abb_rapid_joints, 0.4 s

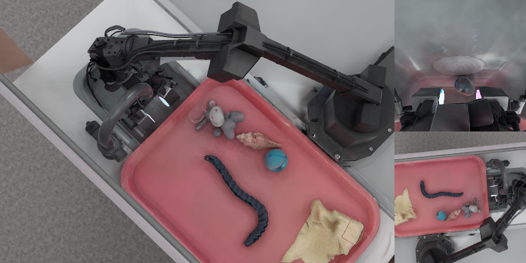R joints -56 61 -32 21 104 27, 245 -254 34, -8 75 -65, -100 -9 1, 38. Camera 346 -40 909, -14 -15 -98, -73 69 0
MoveAbsJ [-56.1,61.4,-31.9,21.1,104.5,26.6], vmax, fine, tool0;
g_MoveTo 38.0;

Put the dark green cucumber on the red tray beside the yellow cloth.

MoveAbsJ [-54.5,60.0,-23.6,22.0,100.3,25.2], vmax, fine, tool0;
g_MoveTo 37.0;
